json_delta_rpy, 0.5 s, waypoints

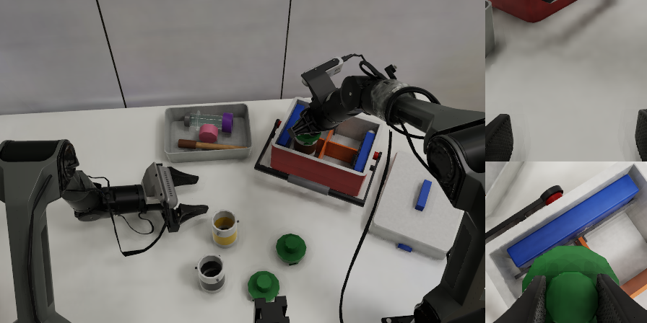R 439 -175 138, 46 24 -86, 47 -89 1, 28. L 352 72 34, 19 -92 -34, -98 -21 0, 71. Camera -211 34 919, 58 -6 -81, -10 -99 0

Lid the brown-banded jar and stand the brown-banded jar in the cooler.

{"right": {"position": {"x": -1.8, "y": -0.9, "z": -27.9}, "rotation": {"roll": -0.1, "pitch": 0.3, "yaw": 0.0}, "grip": 0.00}, "left": {"position": {"x": 0.0, "y": -0.2, "z": 0.0}}}
